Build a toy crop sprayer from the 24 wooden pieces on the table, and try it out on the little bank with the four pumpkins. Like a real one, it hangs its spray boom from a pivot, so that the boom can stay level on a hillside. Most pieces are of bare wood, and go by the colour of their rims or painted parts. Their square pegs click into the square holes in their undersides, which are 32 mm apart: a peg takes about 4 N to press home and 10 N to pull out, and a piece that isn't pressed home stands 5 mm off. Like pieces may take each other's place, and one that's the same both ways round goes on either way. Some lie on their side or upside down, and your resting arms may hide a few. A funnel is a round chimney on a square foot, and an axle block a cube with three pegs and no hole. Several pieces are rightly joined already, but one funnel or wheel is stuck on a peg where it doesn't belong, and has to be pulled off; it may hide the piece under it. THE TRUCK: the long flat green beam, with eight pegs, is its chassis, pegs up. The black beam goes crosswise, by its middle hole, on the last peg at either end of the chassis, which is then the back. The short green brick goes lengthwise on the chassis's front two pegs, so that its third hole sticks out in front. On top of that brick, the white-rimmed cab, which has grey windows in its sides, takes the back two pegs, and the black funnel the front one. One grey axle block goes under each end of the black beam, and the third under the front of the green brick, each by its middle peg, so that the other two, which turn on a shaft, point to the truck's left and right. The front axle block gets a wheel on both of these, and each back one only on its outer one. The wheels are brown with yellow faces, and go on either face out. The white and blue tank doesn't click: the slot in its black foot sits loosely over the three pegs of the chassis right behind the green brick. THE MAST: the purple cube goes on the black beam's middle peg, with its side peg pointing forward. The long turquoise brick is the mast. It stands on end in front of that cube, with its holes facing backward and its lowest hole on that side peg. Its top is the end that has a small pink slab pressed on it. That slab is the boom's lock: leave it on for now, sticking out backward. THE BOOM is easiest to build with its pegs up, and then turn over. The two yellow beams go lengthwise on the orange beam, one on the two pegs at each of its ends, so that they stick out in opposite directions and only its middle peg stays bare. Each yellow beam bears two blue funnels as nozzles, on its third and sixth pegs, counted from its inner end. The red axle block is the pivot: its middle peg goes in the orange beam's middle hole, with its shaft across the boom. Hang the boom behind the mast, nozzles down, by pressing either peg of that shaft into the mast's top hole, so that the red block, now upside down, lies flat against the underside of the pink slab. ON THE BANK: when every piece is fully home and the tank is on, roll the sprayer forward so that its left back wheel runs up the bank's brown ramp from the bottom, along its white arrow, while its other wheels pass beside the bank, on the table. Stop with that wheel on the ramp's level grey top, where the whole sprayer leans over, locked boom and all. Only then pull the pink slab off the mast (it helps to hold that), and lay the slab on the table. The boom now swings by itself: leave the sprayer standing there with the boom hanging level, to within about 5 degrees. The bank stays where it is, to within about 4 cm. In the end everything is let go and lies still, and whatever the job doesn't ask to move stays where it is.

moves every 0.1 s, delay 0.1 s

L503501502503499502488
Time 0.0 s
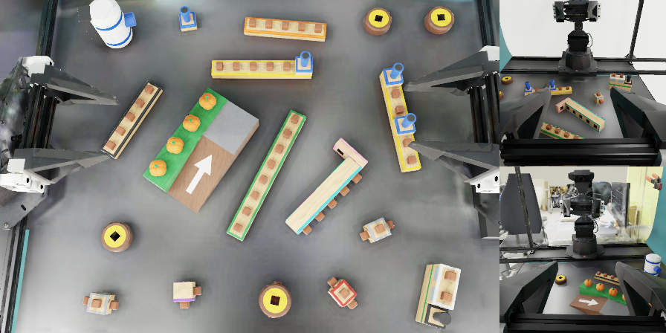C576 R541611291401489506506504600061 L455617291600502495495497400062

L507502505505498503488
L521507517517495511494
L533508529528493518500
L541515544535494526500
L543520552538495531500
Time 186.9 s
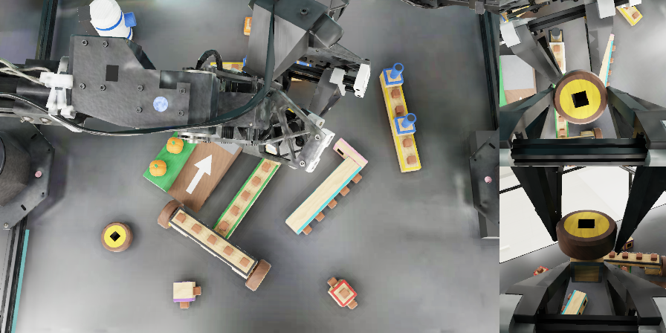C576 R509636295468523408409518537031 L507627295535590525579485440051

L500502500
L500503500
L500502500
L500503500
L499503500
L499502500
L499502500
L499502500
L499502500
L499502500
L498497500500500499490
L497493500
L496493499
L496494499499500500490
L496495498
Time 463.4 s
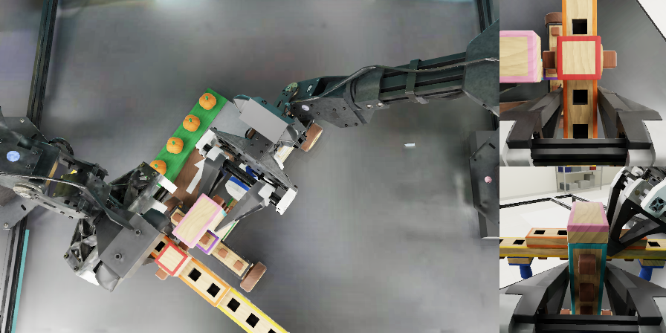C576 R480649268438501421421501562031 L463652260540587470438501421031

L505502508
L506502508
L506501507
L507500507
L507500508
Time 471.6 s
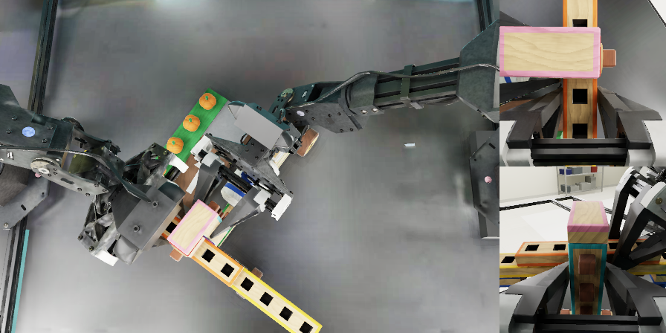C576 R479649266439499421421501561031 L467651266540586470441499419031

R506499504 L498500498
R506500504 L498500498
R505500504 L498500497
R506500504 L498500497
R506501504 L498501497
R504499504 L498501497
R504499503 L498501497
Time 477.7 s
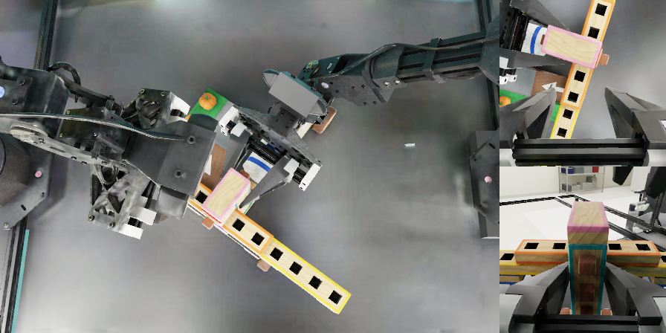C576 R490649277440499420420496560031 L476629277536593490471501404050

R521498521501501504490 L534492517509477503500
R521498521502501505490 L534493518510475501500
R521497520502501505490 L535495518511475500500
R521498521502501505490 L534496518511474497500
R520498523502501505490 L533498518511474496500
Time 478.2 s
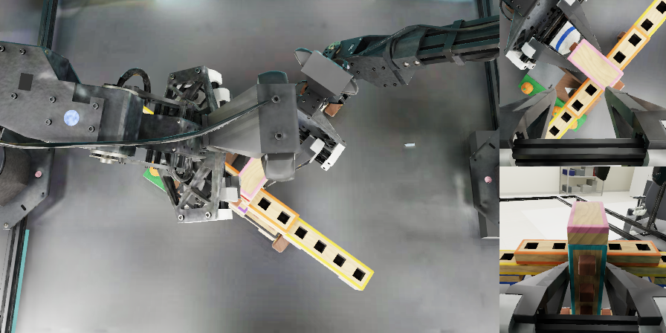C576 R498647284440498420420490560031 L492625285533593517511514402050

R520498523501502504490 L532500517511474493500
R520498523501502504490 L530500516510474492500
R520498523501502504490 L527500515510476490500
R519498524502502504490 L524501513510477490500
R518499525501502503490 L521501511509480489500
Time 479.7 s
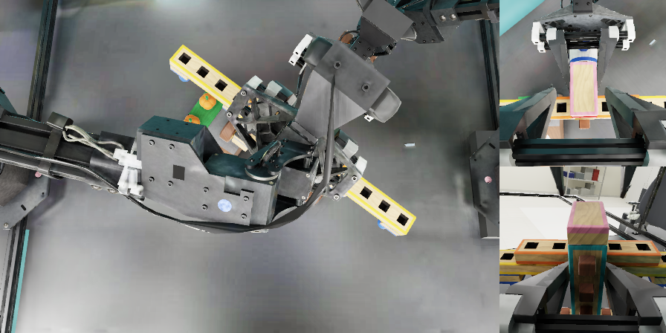C576 R515646302441496420421483559031 L515627297529575560578518440050

R500500505 L499497498
R500500505 L499498498
R500501504 L498498499
R499500503
R499501502
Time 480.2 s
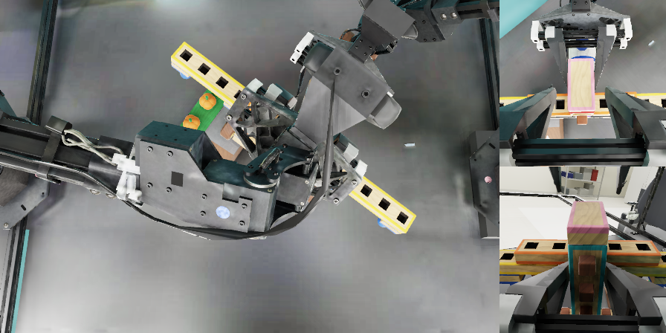C576 R515646303440495420422482560031 L515627297530574561578519440050

hold
L499498500
hold
L499498500
hold
L500497501
L500497500
L500498500
L500498500
L500498500
L500497500
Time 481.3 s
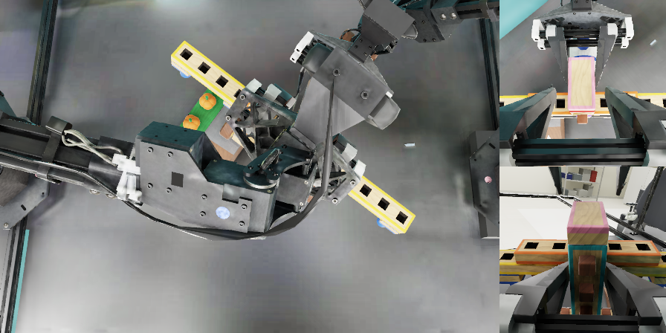C576 R515646303440495420422483560031 L515627297529574561578519440050

hold
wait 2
L502502501499499501500
L503503503
L507510509497499501500
L510520515497499502500
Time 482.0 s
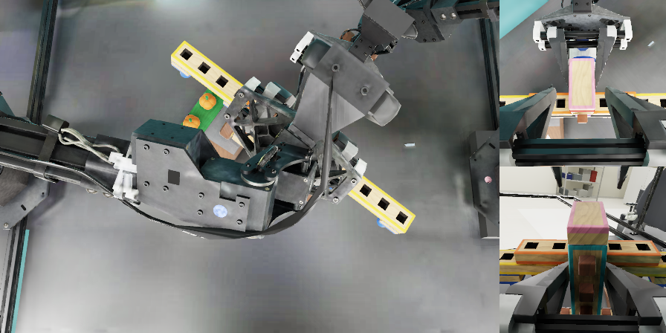C576 R515646303440495420422483560031 L515626297530574560578518440050

L512527520498498502500
L511530522499498503500
L508525516
L505523510500499503500
L503519506500500503500
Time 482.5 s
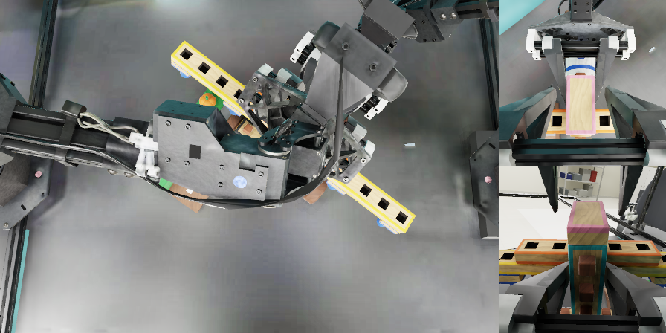C576 R515646303440495420422483560031 L518630302530575559578515440050

L502517504500500503500
L501516504500499504500
L500514504500499503500
L500514504500499503491
L501513504500499503491
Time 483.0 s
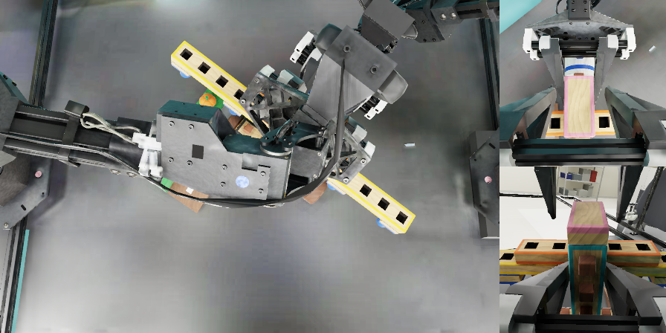C576 R515646303440495420422483560031 L519632302530575558578516439048

L500511504500499503495
L500507503
L500502501
L500501500
L500500500500500500460
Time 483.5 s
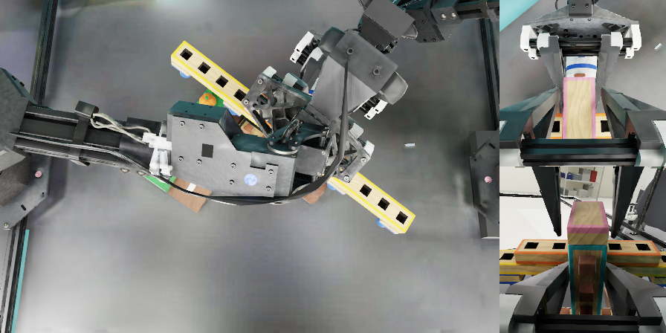C576 R515646303440495420422483560031 L519635303528576559578518440041

L500500500500500500460
L500499500500500499470
L501499499500500499470
L500500499500500500470
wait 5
L501497500500500499490
R500501500 L502494499
L502491499501501497490
R500501500 L503489499501501497490
R500502500 L503486500501501496490
R500503499500500499490 L503482500501501495490
R500503499 L504481499501501495490
R500503499 L505478498501502494490
R500503499 L505475499501501494490
R500503499 L505473499501501494490
R500503499 L506471498501502494490
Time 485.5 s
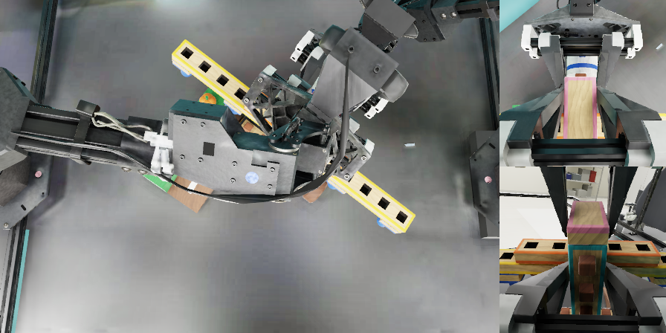C576 R515646303439495421422482560031 L519635304527576559578518441030

R500503498 L506469497501502493490
R500504498 L506467497501501493490
R499505498 L507464498502501492490
R499505498 L506465497502502492490
R499503496 L504472497501502493490
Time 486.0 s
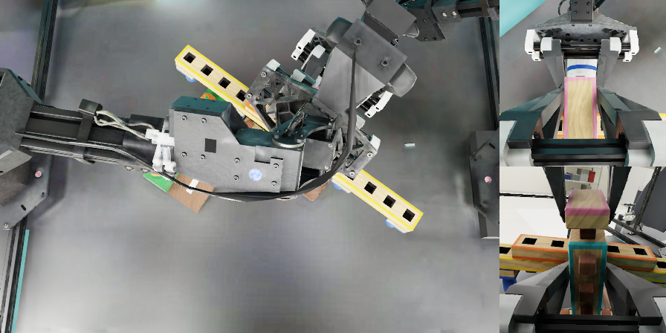C576 R515646304439494421423482561031 L520631304528575559579518441030

R499503496 L500482497500501496490
R499503496 L499483498500501497490
R499503496 L499485497
R499503496 L499486497
R500503497 L498487498
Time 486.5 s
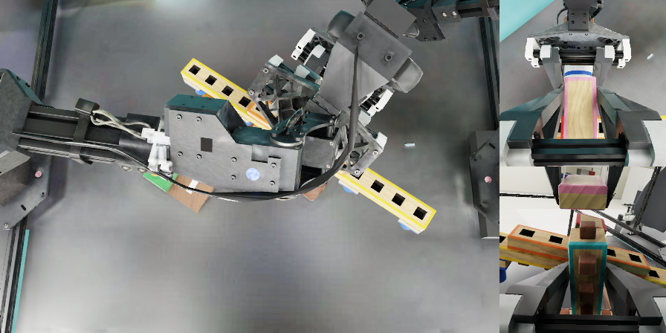C576 R515646304439494421423482561031 L521628304531574559578516440030

R500503496 L498490499
R499502496 L499496499
R499503496
R499504496
R499503496
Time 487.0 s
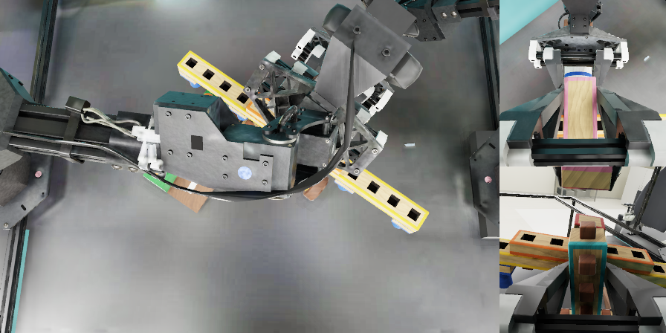C576 R515646304439494421423482561031 L521625303532574559578514440030

R499503496
R499503496
R499503496
R499503496
R500501498
R500500501500500500490
R500500501500500500515
R500500500500500500515
R500500499500499500513
R501498495
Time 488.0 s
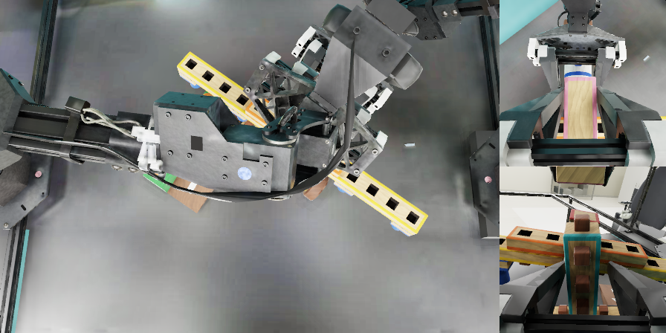C576 R515647306437495422424482563044 L521625303532574559578514439030

R501498493
R501498493
R501498494
R502498497 L501498500
R503499499 L501495500
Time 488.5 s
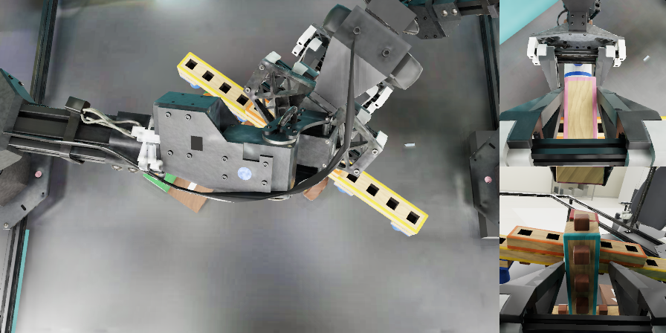C576 R516647306438495422424482562045 L521625303532574559578514439031

R508500507 L509484496498499495490
R513501516 L518474491497498489490
R512500527502504500500 L531467480493497479490
R509500532504508501500 L541464470490496471490
R489492539512521502505 L537475460487496471490
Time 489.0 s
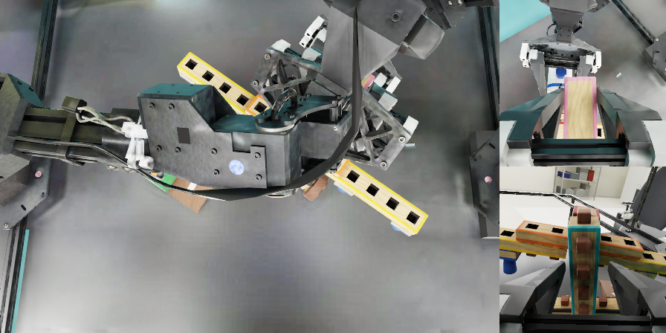C576 R519647311438495422424481562045 L528610299545569556581494442031

R471484544519532503505 L530490455486495474490
R464474555522542503500 L511520457489495488490
R465469564521548502500 L495545460492495500490
R479467571516551499500 L480562466495495508490
R491468573512551497500 L470564470496494509490
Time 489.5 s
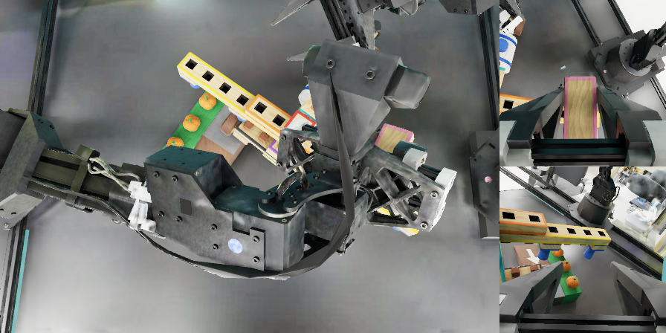C576 R507639335406510468467458585050 L533613281557566549581464454031

R512473573506552494500 L464567475497494509490
R528478572500553491500 L461570478498494509490
R548490559492552488500 L460572485500494510490
R561500547486550486500 L459573490502494511490
R570515524480545484500 L459574495504495512490
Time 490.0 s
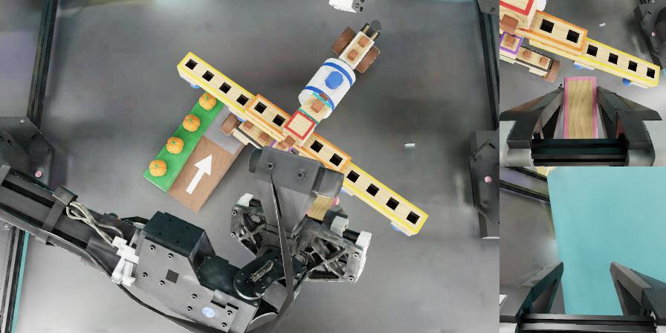C576 R517630366414525545531453583050 L517642270543575551590473465031

R574526506475540483500 L459575498505495513490
R570534483471531483500 L459575501506496513490
R565539467468525484500 L459581505507496515490
R555541452466519486500 L464579506508497514490
R549541444466514486500 L469570507507497512490
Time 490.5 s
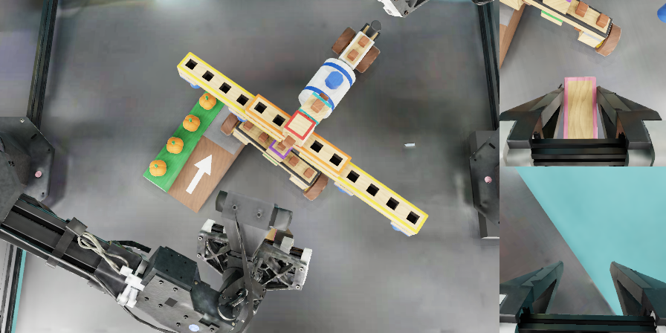C576 R548641364458565563563471572050 L501670269528577558595488470030

R543538436467509486500 L478556506506498509490
R540535433467506486500 L486545505504499507490
R534530433470503487500 L490535506503500505490
R530526436472501488500 L491531506502499504490
R520517455481499492500 L492525506502499504490
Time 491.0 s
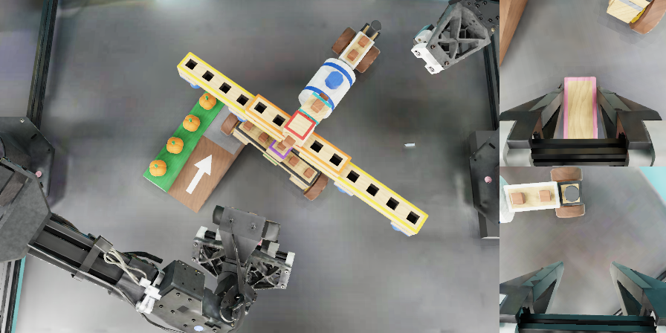C576 R566655337479594528570494571050 L496686269522576561596495471030

R513511472488499495500 L492520506502499504490
R507507487494499497500 L492517506503499504490
R504505494497499497500 L491515506503499504490
R503505497498499498500 L492514506502499504490
R502504498 L492513506502499504490
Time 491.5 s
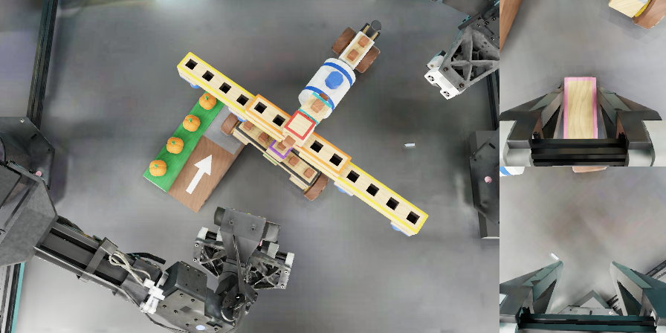C576 R570657327483597515570501572050 L496689269522576561596496471030

R502504499 L492513506502499503490
R502504499 L493511505502499503490
R502503500 L495508504
R501502500 L498503501
L499501502
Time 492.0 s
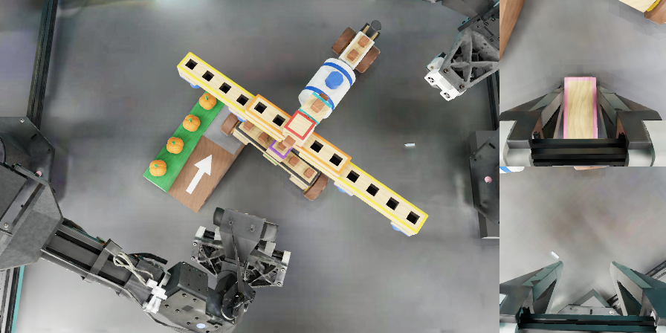C576 R570658327484598514569501572050 L495692270520576562596499471030

hold
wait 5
L500500500500500500516
L500500499500500500516
L500500500500500500513
hold
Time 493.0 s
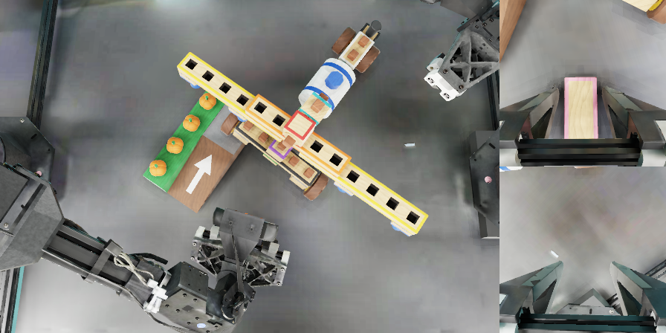C576 R570658327485598514569501572050 L494692271519576563596499471044

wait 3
L500498498
L500496496
L496484491499502501500
L493473485499503503500
L485449483496512510505
L477433485492519515505
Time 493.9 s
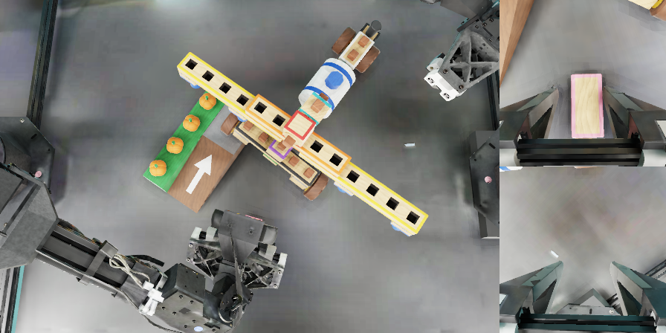C576 R570658327485598514569501572050 L492689269517576562595505468046

L467423490489526519500
L460422494488530520500
L452426496486535519500
L448430498485538518500
L443435498485542515500
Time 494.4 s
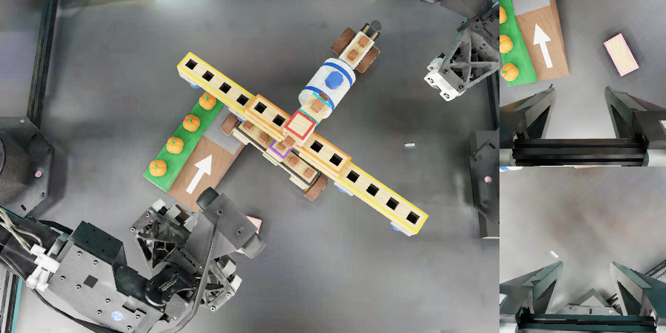C576 R570658327485598514569501572050 L475657265514590542563524426049

L439441499484544513500
L435446499484547509500
L432451500484550506500
L434460499485550502500
L437467498486548499500
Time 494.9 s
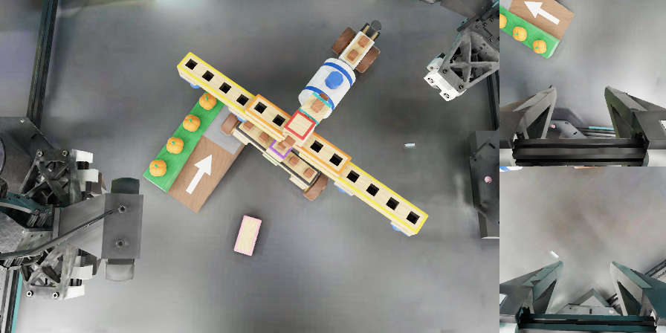C576 R570658327485598514569501572050 L446632267516598509488511401049

L456480497490533498500
L474490497494519499500
L490498496497508500500
L498501497498503501500
L501502497
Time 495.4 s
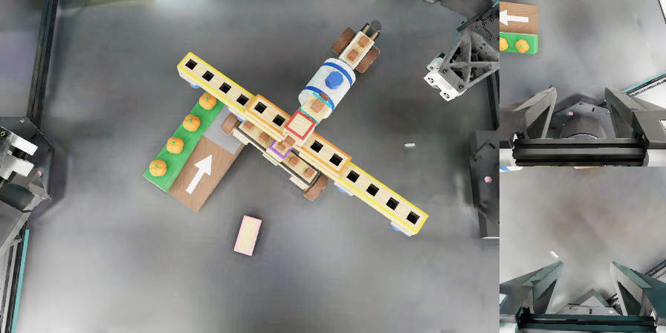C576 R570658327484598514569501572050 L430624267518598491451501413049

L502501497
L503502497
L503502497
L503502497
L502502498
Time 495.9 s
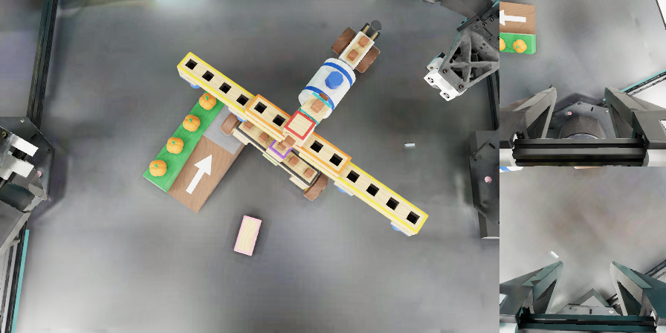C576 R570658327484598514569501572050 L430624267518598490450500413049

L501501498
hold
hold
hold
hold
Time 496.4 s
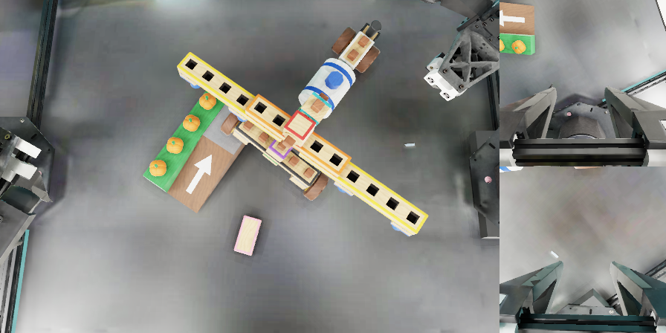C576 R570658327484598514569501572050 L431625267517598490450500413049

hold
hold
hold
hold
hold
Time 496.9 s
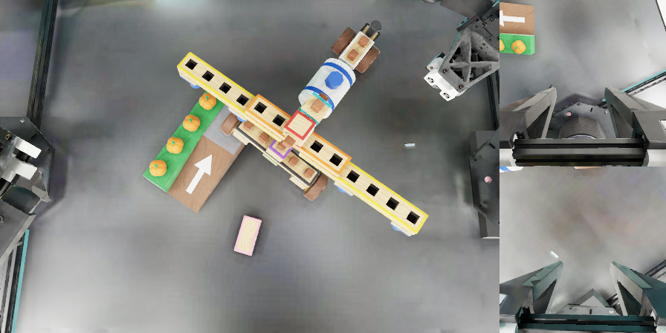C576 R570658327484598514569501572050 L431625267517598490450500413049

hold
hold
hold
hold
hold
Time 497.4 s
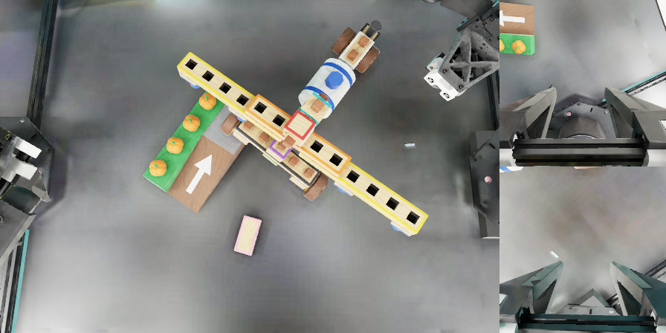C576 R570658327484598514569501572050 L431625267517598490450500413049

done
